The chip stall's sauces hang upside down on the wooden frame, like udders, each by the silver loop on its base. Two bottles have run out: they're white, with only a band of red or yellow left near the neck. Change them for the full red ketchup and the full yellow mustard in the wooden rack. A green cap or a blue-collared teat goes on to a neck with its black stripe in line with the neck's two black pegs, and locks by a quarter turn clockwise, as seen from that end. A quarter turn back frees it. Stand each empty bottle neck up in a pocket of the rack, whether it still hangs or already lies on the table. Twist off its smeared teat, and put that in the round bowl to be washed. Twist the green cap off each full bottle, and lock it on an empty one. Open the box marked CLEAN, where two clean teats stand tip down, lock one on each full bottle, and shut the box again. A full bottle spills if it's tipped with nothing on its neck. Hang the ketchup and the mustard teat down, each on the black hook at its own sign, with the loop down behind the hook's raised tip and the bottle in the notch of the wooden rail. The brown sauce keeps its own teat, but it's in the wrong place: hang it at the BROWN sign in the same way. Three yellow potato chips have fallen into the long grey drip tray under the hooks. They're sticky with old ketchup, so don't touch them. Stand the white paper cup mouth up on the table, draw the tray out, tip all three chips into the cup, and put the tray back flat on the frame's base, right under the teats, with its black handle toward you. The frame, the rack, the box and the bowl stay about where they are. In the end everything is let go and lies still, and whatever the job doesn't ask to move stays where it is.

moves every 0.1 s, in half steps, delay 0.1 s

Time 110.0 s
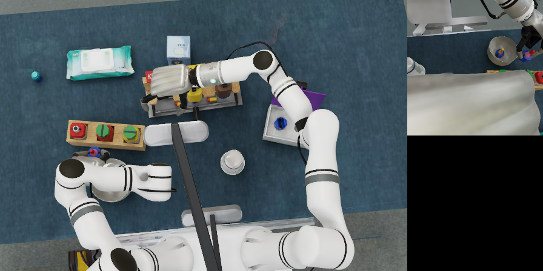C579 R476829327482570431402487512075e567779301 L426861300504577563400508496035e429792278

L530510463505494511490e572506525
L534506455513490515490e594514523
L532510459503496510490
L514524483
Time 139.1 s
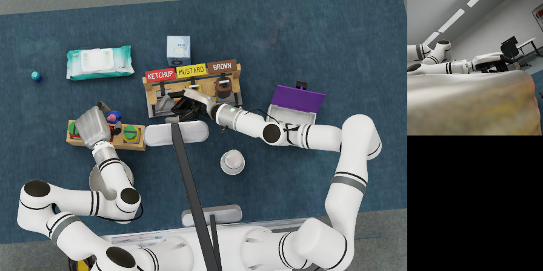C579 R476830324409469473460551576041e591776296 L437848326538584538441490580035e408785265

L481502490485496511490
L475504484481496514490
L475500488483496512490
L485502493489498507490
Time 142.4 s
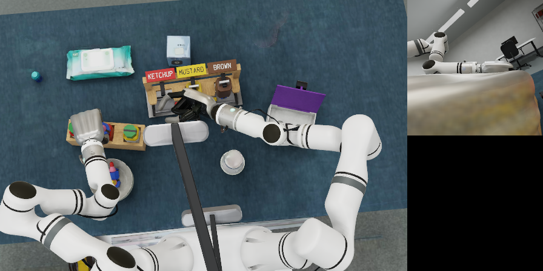C579 R476830324409469473460551576041e591776296 L429860321525596508475498597035e401771260

L497508494496538502490
L497508492496538502490
L497508492496538502490
L497508490498538502490
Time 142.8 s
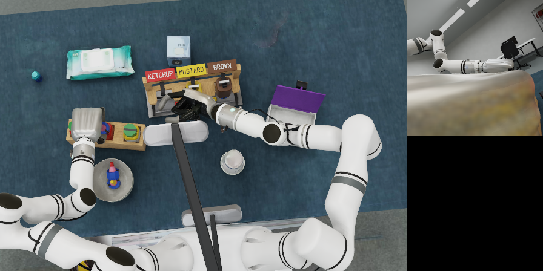C579 R476830324409469473460551576041e591776296 L429860321526597501502498600035e397764254

L497508490498538502490
L497508492496538502490
L497508492496540504490
L497508492497540506490
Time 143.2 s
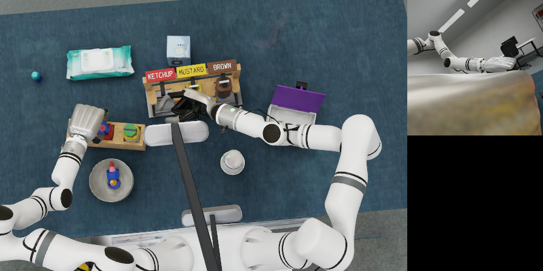C579 R476830324409469473460551576041e591776296 L429860321527596494528499596035e395761249

L499508492499540506490
L499508494499542506490
L498506496501542506490
L498506496501542506490
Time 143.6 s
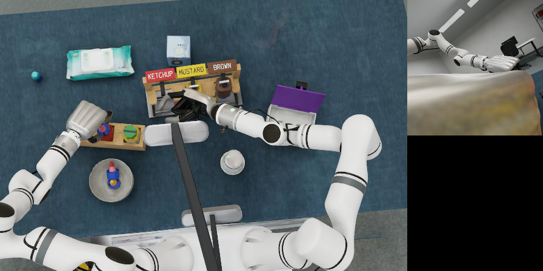C579 R476830324409469473460551576041e591776296 L429860320523596487552499585035e397761253

L498506496500540504490
L498506498500540504490
L498506498500540504490
L498506498500538502490
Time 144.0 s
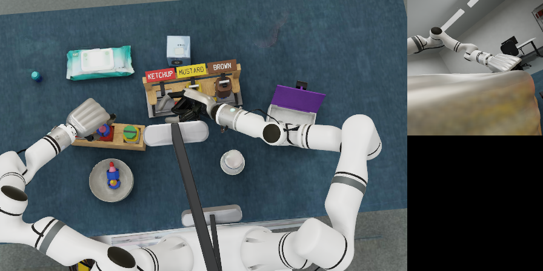C579 R476830324409469473460551576041e591776296 L429860320518597481574499567035e401765260

L498506498500538502490
L498506498502522502490
L498506498502508502490
L498506500
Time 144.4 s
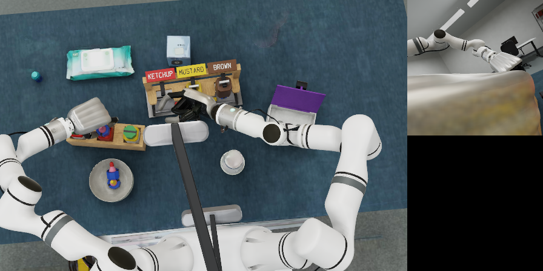C579 R476830324409469473460551576042e591776296 L429860320514597479584499554035e404771265

L498506500
L498506500
L498506500
L498506500
L498506500
L498506500
L498506500
L498506500
L498506500
L498506500
R502494502507488491520 L498488500
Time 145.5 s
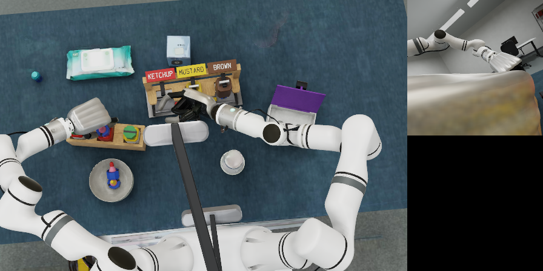C579 R476830324409469473460551576042e590774296 L429860320514597479584499554035e404770265

R504490502512478479520 L498472500
R507486509514474477512 L498446504
R507488507514474479505 L498430504
R505492507509482487500 L497446506
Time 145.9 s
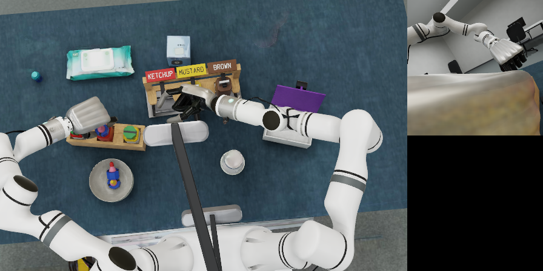C579 R478828324411485456455551573058e588766298 L429851319514597478584500554035e404763264

R505492509509482489500 L496448504
R511494511511474487500 L498438500
R507490513511482493500 L498446504
R507494511510480497500 L508458499514506499490
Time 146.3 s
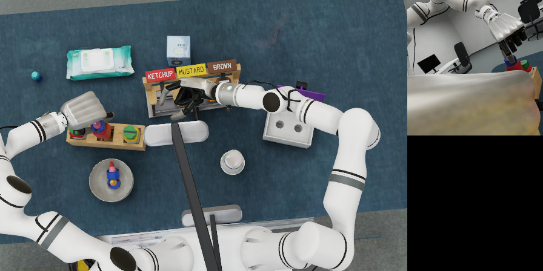C579 R479826327417495444449550570058e586765299 L429841320514597479584500554035e404753262

R513500511514470495500 L515458493526510496490
R516498518518472502500 L527452490533510493490
R513498511518472506500 L540454484533512493490
R510502505517474510500 L552458477531512495490
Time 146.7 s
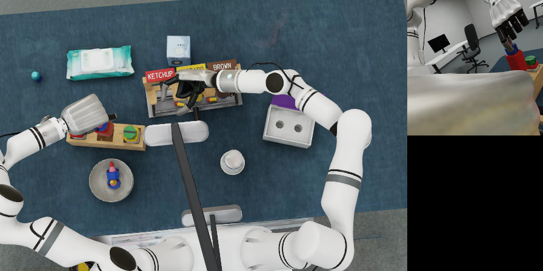C579 R482827329431504427435540564058e584771299 L435833317515599499589487544035e402748257

R506500501517476512500 L554460475529510495490
R502500496509486509500 L536474483518506496490
R500500496509488509500 L536478483516504495490
R503504492515484511500 L550476476522508496490
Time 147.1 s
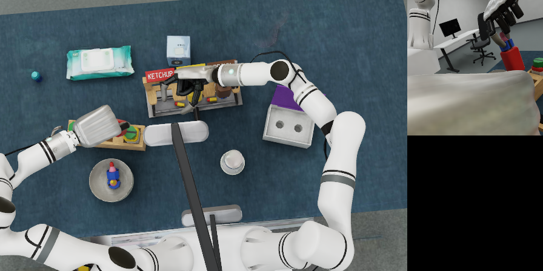C579 R483827329442510419424529558058e581779299 L444827313517597515591478535035e400745252

R501502492511486511500 L551478474520508496490
R499502488513488513500 L546480476520506498490
R495502486517486514500 L553480473522506496490
R497502486513488513500 L553482473518508496490
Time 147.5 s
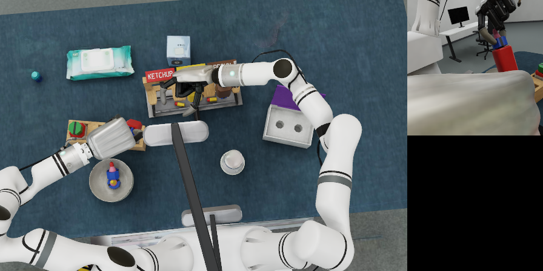C579 R484828327450515415416515552058e579784298 L456823307521593530593471524035e399745248

R495500486513488513500 L548486476518506496490
R495502486513490511500 L546488478518508496490
R495502486511492509500 L542490478514506495490
R497502488509492509500 L534490483512504497490e491516487
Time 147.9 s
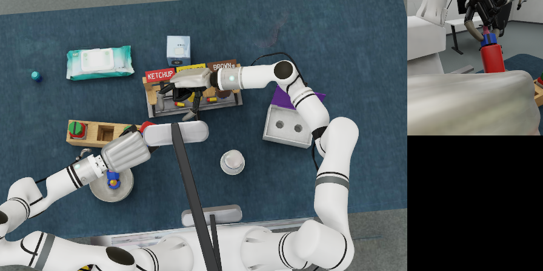C579 R483829324455520413412504547058e578788297 L465821303524588541593467516035e397747246

R497500492503496506500 L519494490506502499490
R497500494504496504500 L515496493506502499490
R497500492508494505500 L517496491508504499490
R497500490507494507500 L519494490508504497490
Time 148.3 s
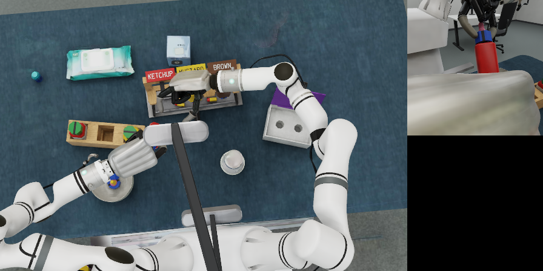C579 R482829323457523412410498543058e578790296 L469820301526585545593465512035e396749245

R495500491507496507500 L515494493506504499490
R497500494506498505500 L515494493506502499490
R497500494506496505500 L514494495506502499490
R499502494506496505500 L515496493504502498490
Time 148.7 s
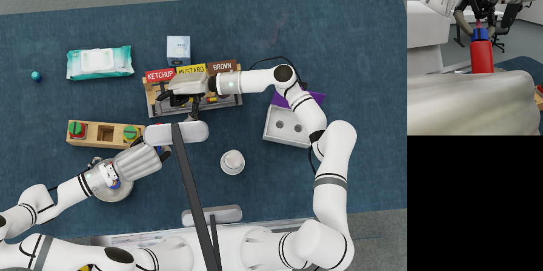C579 R482830321459526412409493540058e577791296 L471819300527583548593464509035e396751245

R497500492504496504500 L512494495506502499490
R498498496 L507496495
hold
hold
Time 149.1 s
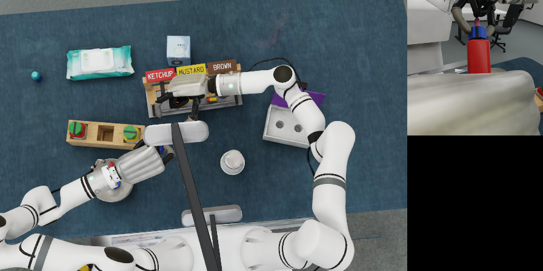C579 R482830321460526412408491539058e576792295 L473819299528582550593464507035e395752245

hold
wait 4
R492502497502496500500
R484506495502490502500
R482506480500492502500
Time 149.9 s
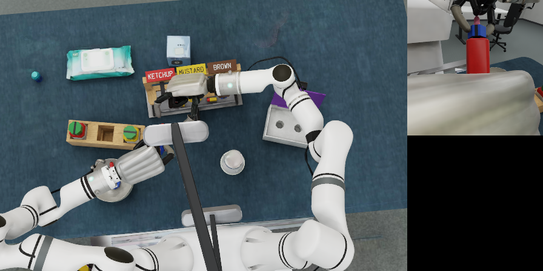C579 R480830320463527411407489536058e575792295 L473819299528582550593464507035e395752245

R484506472
R492508477
R497508486
R497506488
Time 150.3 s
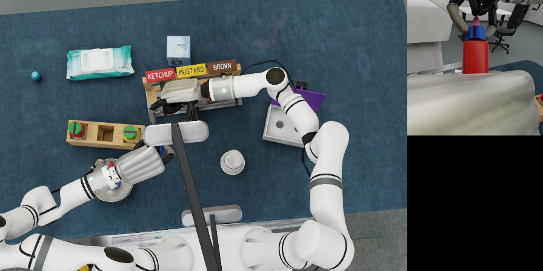C579 R477831315464526411407489534058e574794295 L473819299528582550593464507035e395752245

R497508490
R497508488
R497506488
R497506490
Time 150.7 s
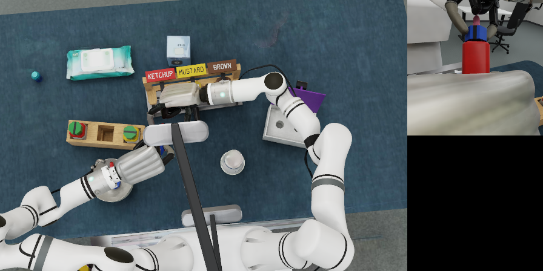C579 R477832313464527411407489534058e576795294 L473819299528582550593464507035e395752245

R499506492
R500504496498500500460
R502502500498500500460
R500502500500500500461
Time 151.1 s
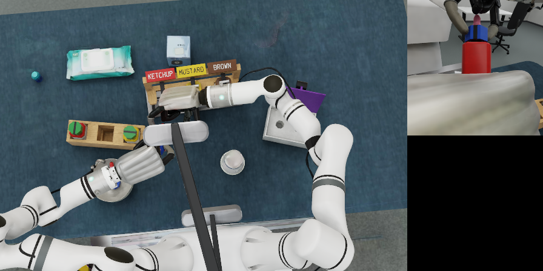C579 R476832312464526410407489534044e576795294 L473819299528582550593464507035e395752245

R500502500500500500461
R500502500500500500461
hold
hold
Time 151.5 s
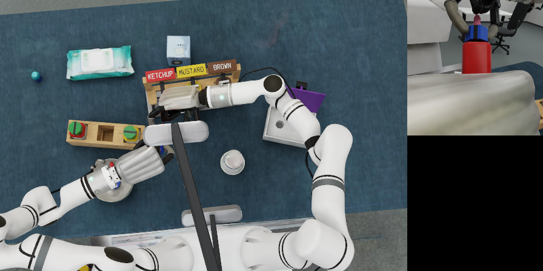C579 R476832312464526410407489534044e576795294 L473819299528582550593464507035e395751245

hold
L500500500500500500530
L502500500500500500530
L499490492500500500521
R500496500 L493484483498500502506
L487472469
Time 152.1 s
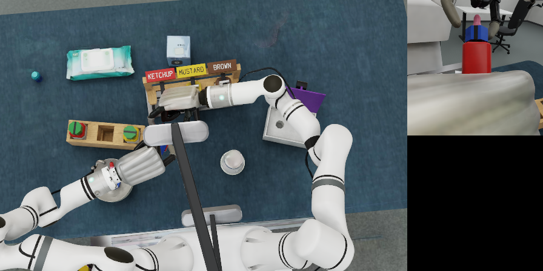C579 R476833312464526410407489534044e577795294 L473816297529581550593463506053e396749243

L484464458
R503498506516500497490 L488480475
R507500511531498493490 L493498493
R509504513537498491490 L494506501
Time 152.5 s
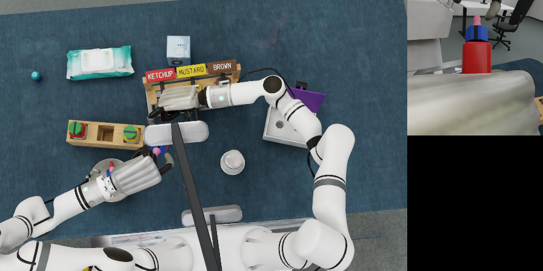C579 R477833313466537413406488532044e579794294 L472811292529582550593463506053e397743239

R509506513539498493490 L494506501
R509506513539496493490 L496506502
R509506513539496491490 L496504500
R509506511539496493490 L496504500
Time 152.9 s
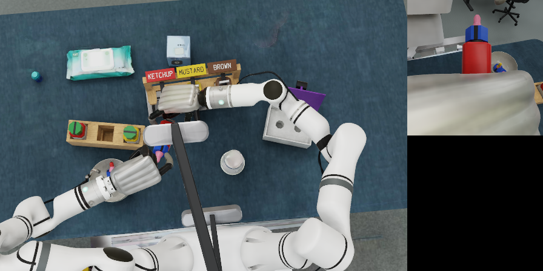C579 R478834315471561426405485525044e584791294 L471811292529582550593463506053e397743239

R509506511539498493490 L496504500
R507508511537498493490 L496504500
R507508511539496493490 L496504500
R505510511539496493490 L498504502
